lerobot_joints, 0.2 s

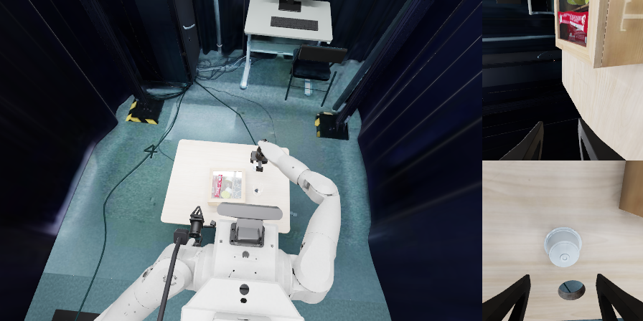R joints -65 -23 91 61 39 45 55, 668 -65 82, -1 7 -100, 0 100 7, 61. L joints -48 40 -15 -125 -60 34 -13, 312 258 146, 96 3 -26, -26 0 -96, 33. Camera -16 20 1446, 45 2 -89, 7 -100 2
{"right_j1.pos": -64.6, "right_j2.pos": -23.2, "right_j3.pos": 91.2, "right_j4.pos": 61.0, "right_j5.pos": 38.9, "right_j6.pos": 45.4, "right_j7.pos": 54.8, "right_grip.pos": 68, "left_j1.pos": -48.2, "left_j2.pos": 40.0, "left_j3.pos": -14.5, "left_j4.pos": -124.7, "left_j5.pos": -59.5, "left_j6.pos": 34.2, "left_j7.pos": -12.9, "left_grip.pos": 36}

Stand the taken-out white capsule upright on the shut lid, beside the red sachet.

{"right_j1.pos": -64.2, "right_j2.pos": -22.5, "right_j3.pos": 91.5, "right_j4.pos": 59.8, "right_j5.pos": 39.5, "right_j6.pos": 45.9, "right_j7.pos": 53.9, "right_grip.pos": 68, "left_j1.pos": -48.2, "left_j2.pos": 40.0, "left_j3.pos": -14.5, "left_j4.pos": -124.7, "left_j5.pos": -59.5, "left_j6.pos": 34.2, "left_j7.pos": -12.9, "left_grip.pos": 36}
